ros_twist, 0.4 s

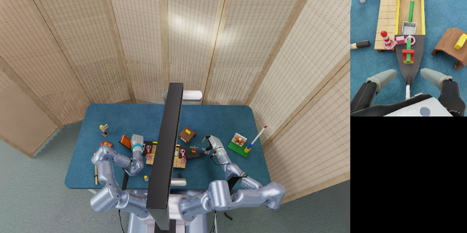R 378 -223 178, 4 66 -75, 100 -8 -3, 36, tips 3 70 132, 5 128 139, -7 87 84, -25 86 81, -44 91 80. L 426 218 45, 2 12 -99, 100 3 2, 17, tips -1 72 135, 1 115 142, 11 83 87, 29 83 82, 48 89 80. Camera -164 -31 1333, 55 0 -83, 2 -100 2

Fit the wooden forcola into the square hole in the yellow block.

right_twist: {linear: {x: 0.000, y: 0.000, z: 0.000}, angular: {x: 0.00, y: 0.00, z: 0.00}}
right_gripper: {position: 0.040}
right_thumb: {thumb_x: 0.000, thumb_y: 0.000, thumb_z: 0.000}
right_index: {index_x: 0.000, index_y: 0.000, index_z: 0.000}
right_middle: {middle_x: 0.000, middle_y: 0.000, middle_z: 0.000}
right_ring: {ring_x: 0.000, ring_y: 0.000, ring_z: 0.000}
right_little: {little_x: 0.000, little_y: 0.000, little_z: 0.000}
left_twist: {linear: {x: 0.001, y: 0.000, z: 0.088}, angular: {x: 0.00, y: -0.01, z: 0.00}}
left_gripper: {position: 0.000}
left_thumb: {thumb_x: 0.000, thumb_y: 0.000, thumb_z: 0.000}
left_index: {index_x: 0.000, index_y: 0.000, index_z: 0.000}
left_middle: {middle_x: 0.000, middle_y: 0.000, middle_z: 0.000}
left_ring: {ring_x: 0.000, ring_y: 0.000, ring_z: 0.000}
left_little: {little_x: 0.000, little_y: 0.000, little_z: 0.000}
